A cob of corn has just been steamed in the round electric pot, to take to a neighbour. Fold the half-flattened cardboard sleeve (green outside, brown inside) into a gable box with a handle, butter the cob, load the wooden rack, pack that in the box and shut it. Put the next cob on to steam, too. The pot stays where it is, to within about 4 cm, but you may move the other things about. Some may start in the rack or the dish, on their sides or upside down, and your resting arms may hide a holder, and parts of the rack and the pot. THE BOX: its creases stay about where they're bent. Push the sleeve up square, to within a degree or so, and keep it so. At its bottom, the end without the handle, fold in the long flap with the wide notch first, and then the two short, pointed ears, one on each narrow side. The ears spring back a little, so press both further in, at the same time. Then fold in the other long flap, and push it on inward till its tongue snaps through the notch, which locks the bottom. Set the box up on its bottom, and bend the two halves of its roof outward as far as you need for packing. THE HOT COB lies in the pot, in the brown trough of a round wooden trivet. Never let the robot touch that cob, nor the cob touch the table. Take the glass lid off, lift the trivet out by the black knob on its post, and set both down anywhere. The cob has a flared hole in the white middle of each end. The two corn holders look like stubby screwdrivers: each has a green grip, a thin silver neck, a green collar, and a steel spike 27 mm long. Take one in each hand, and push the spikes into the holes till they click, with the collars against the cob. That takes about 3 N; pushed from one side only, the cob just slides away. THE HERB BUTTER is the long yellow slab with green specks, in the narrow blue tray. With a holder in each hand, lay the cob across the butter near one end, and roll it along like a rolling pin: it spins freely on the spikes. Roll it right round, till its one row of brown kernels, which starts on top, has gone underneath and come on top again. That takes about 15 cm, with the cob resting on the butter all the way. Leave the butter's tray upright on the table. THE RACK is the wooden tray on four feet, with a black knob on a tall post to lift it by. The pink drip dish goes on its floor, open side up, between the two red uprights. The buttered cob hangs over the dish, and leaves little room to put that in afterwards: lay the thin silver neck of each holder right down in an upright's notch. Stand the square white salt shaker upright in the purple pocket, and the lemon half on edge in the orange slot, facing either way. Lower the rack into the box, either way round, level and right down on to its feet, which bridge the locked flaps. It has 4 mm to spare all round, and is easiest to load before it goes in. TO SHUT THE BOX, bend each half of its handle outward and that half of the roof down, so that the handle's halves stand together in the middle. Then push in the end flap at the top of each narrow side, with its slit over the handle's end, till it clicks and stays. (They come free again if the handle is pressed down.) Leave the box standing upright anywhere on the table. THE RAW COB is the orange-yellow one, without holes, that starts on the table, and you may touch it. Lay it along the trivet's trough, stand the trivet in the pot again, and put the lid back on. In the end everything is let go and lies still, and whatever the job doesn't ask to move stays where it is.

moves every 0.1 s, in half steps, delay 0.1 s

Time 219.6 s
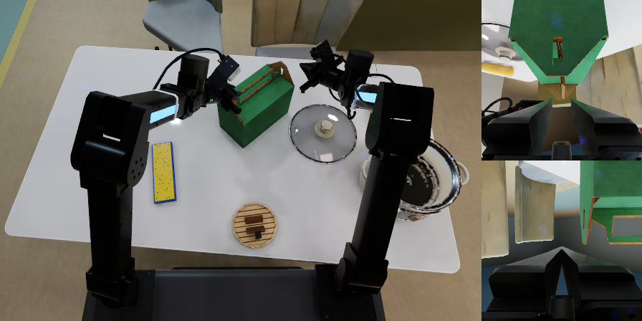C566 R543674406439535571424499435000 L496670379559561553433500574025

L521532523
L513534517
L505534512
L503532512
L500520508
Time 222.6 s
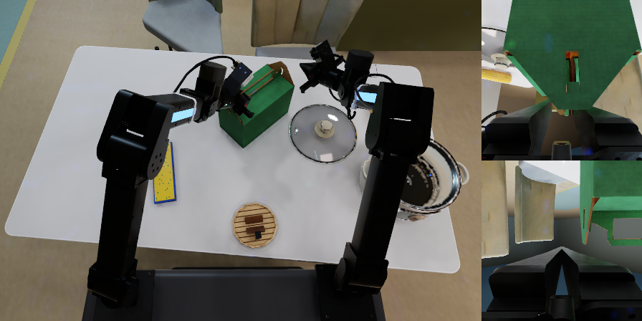C566 R543674406439535571424499435000 L503679379557563553432500573025

L506494494
L498494502
L492494508
L487494513
L487496513
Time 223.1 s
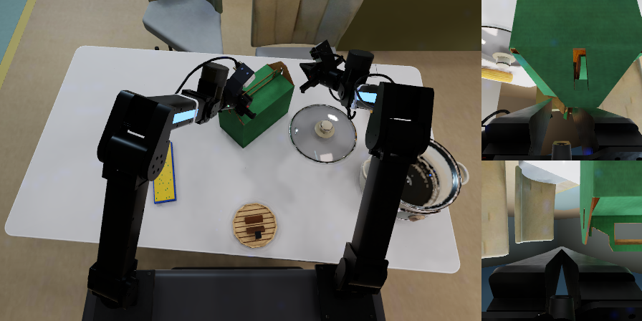C566 R543674406439535571424499435000 L503678380558562553432500573025

L492502506
hold
hold
L502500496
L502500496
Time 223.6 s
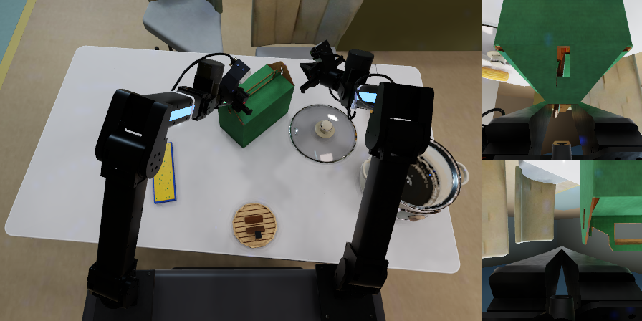C566 R543674406439535571424499435000 L501678382557562553431501573025

hold
hold
hold
hold
hold
hold
